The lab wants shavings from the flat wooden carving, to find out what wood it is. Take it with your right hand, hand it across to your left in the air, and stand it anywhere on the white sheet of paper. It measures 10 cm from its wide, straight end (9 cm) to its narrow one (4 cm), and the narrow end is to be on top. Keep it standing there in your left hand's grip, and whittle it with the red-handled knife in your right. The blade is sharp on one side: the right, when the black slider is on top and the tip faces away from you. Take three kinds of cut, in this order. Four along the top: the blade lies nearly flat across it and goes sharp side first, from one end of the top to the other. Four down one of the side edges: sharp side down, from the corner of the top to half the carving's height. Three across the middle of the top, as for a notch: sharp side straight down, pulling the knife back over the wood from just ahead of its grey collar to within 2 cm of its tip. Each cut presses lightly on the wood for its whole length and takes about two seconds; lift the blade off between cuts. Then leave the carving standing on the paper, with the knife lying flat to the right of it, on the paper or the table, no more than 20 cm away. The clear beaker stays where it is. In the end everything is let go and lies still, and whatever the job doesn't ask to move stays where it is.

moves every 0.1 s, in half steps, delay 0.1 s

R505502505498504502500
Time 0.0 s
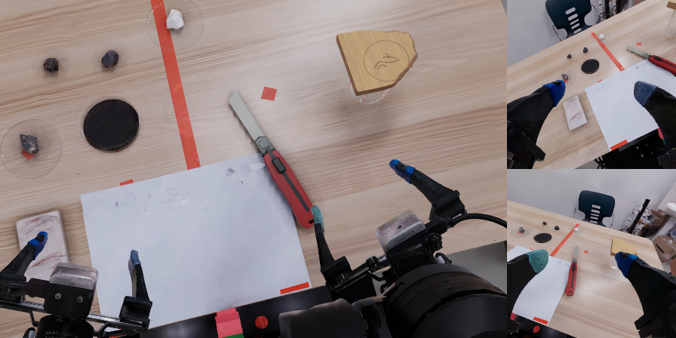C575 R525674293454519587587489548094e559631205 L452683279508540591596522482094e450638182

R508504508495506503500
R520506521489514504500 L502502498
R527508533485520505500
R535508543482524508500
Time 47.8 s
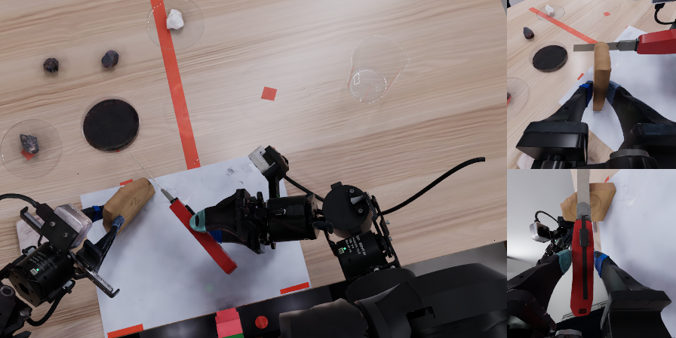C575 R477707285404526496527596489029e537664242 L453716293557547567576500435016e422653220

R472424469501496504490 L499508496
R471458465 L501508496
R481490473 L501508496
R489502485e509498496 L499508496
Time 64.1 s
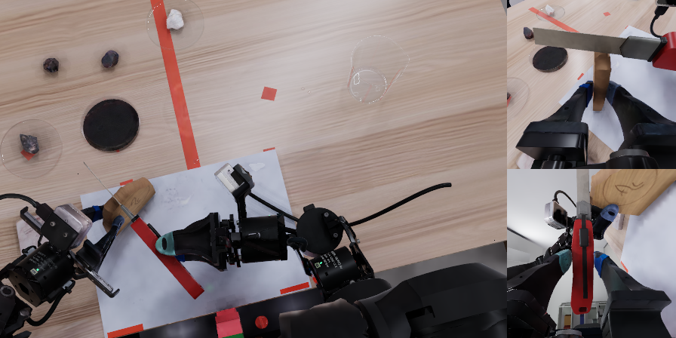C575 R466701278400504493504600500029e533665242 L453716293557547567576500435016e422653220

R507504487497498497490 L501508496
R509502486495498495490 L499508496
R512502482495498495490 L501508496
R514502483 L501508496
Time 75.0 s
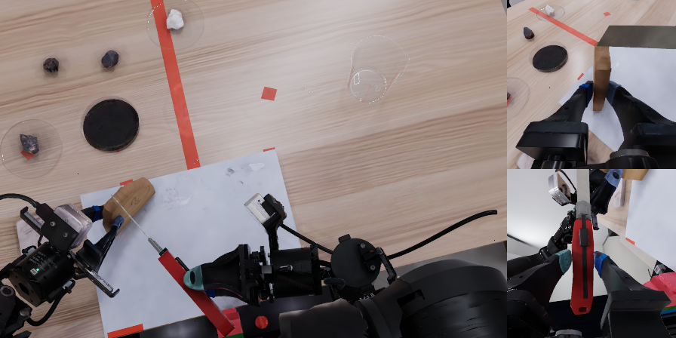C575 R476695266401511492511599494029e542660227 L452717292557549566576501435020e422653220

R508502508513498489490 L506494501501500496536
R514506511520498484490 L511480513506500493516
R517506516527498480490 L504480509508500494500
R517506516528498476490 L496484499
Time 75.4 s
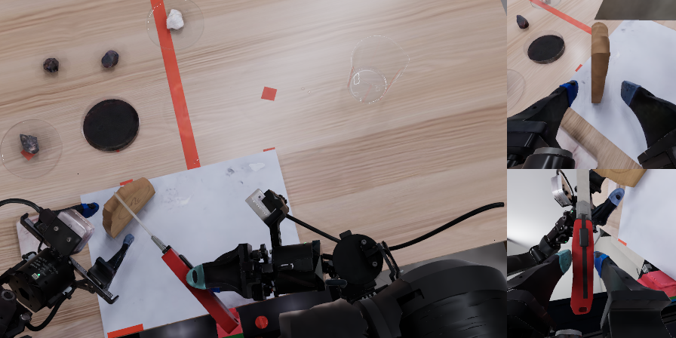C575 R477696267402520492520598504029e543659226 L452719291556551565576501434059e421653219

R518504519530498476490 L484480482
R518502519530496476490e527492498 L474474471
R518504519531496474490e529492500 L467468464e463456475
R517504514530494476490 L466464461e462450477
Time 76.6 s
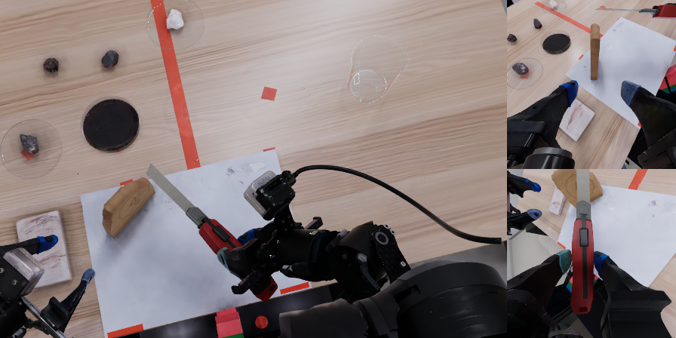C575 R489705278428568515562553558029e549656223 L441709278557550565575500434059e412639212

R518546512528496476490 L499494506
R518544512528496476490 L499496504
R516544510526496475490
R514544511526496477490
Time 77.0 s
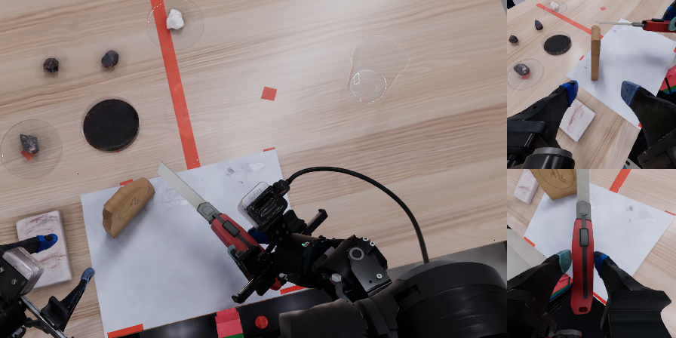C575 R492714281440575528567528569029e550655223 L441708278557550565575500434059e412639211

R514542511524496477490
R512542511523496479490
R508536512520496486490
R505534507513498489490
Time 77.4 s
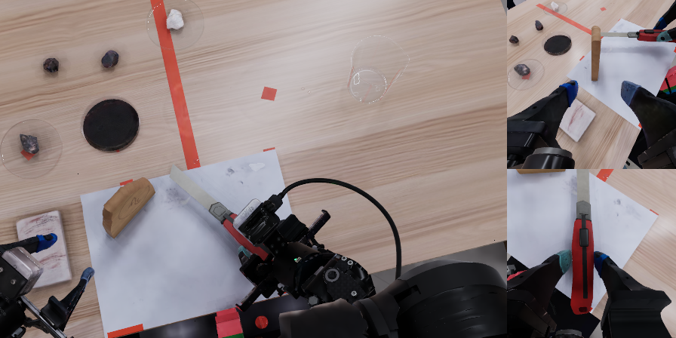C575 R496723283452578540568504573029e549656223 L441708278557550565575500434059e412639211

R501526504508500494490
R497520503
R497514503
R497508503
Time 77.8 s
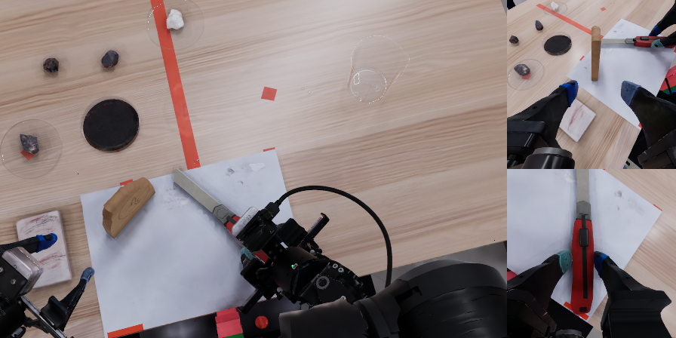C575 R497728283455578543568499574029e548657225 L441708278557550565575500434059e412639211

R497504503
hold
hold
hold
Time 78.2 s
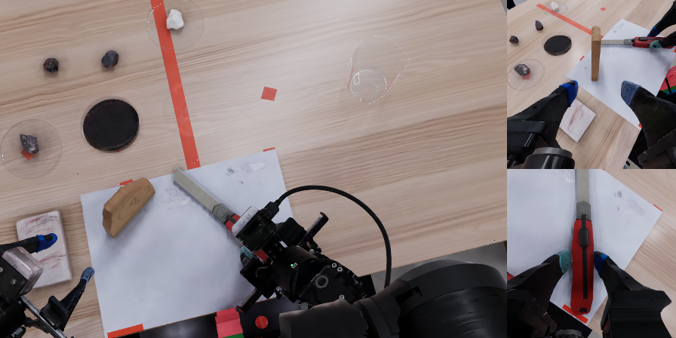C575 R497728284455578543568499574029e548657225 L441708278557550565575500434059e412639211

hold
hold
hold
hold
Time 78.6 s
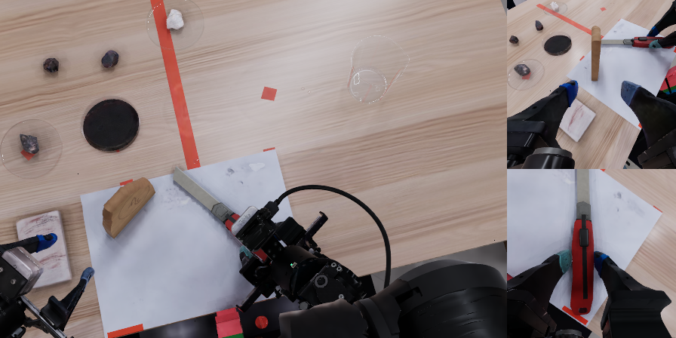C575 R496728284454578544568498574029e548657225 L441708278557550565575500434059e412639211

R500500498500500500526
R500500498500500500526
R500500500500500500521
hold
hold
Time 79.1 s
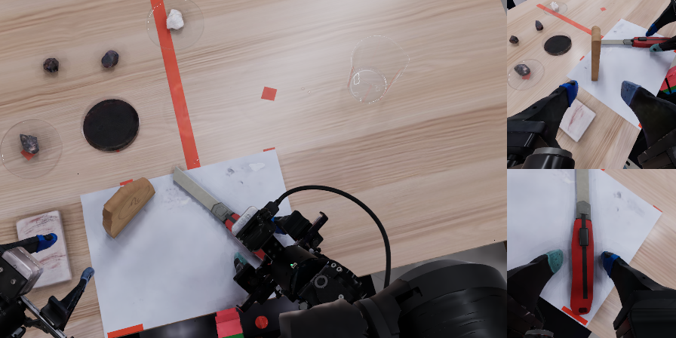C575 R496729284455578544568498573053e548657225 L441708278557550565575500434059e412639211

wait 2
R500492498
R503484497
R505460495
R510446492
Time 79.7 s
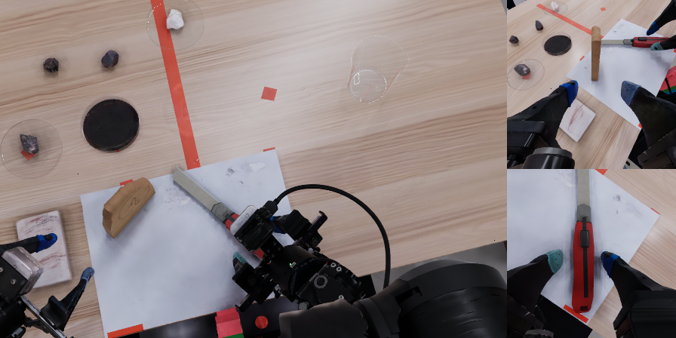C575 R496726284455578544568498574053e548657224 L441708278557550565575500434059e412639211

R512436492
R514436493
R510452494
R507468497
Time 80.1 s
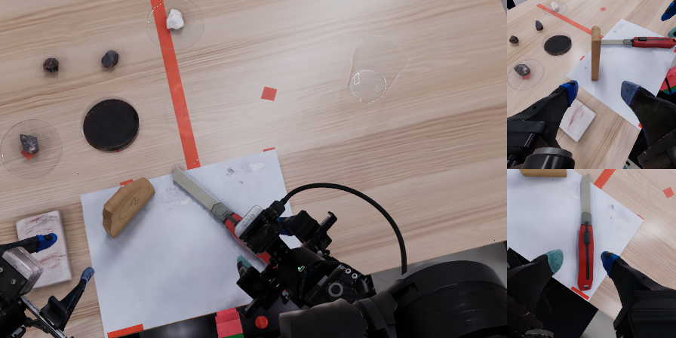C575 R498715282455578543568498574053e552653220 L441708278557550565575500434059e412639211

R504486499
R502494500
hold
hold
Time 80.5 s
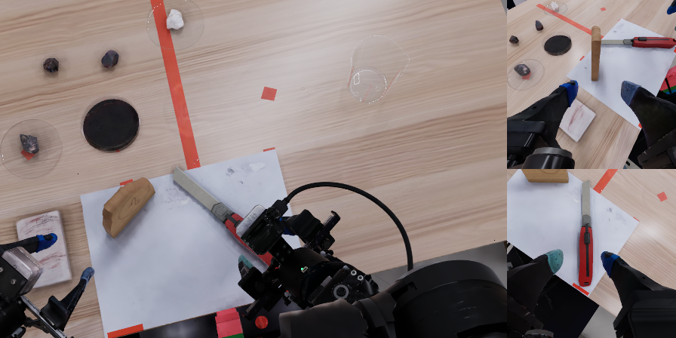C575 R498712281454578544568498574053e553651218 L441708278557550565575500434059e412639211

hold
hold
hold
hold
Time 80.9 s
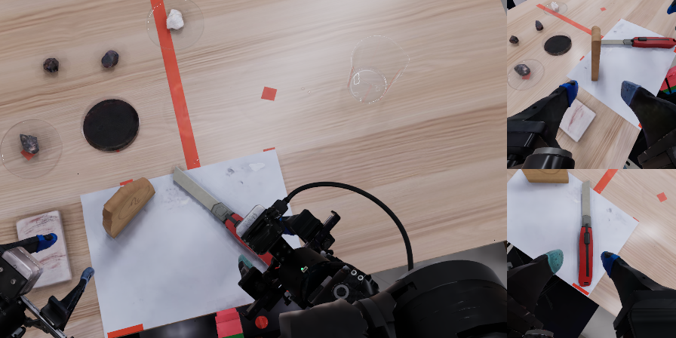C575 R498712281454578544567498574053e553651218 L441708278557550565575500434059e412639211

hold
hold
hold
hold
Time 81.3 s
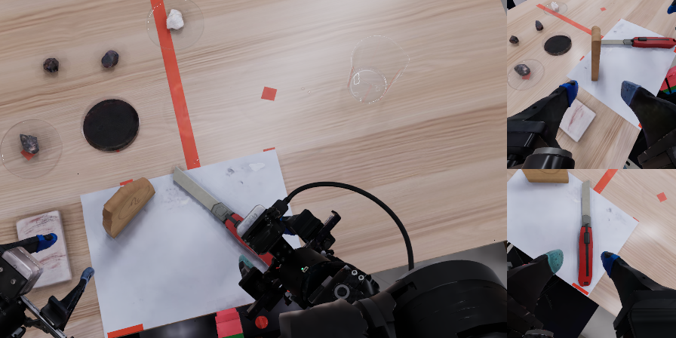C575 R499712281454578544567498574053e553651218 L441708278557550565575500434059e412639211

hold
hold
hold
hold
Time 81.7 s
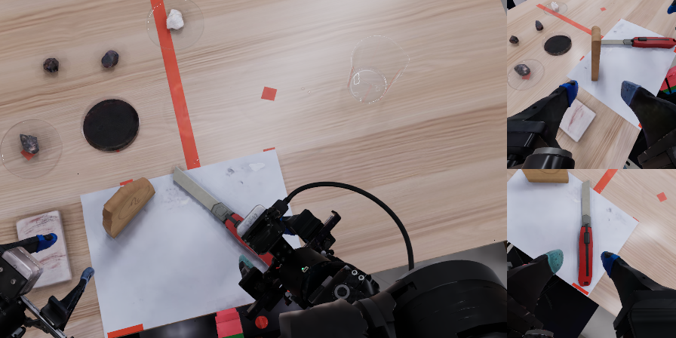C575 R499712281454578544567498574053e553651218 L441708278557550565575500434059e412639211

done
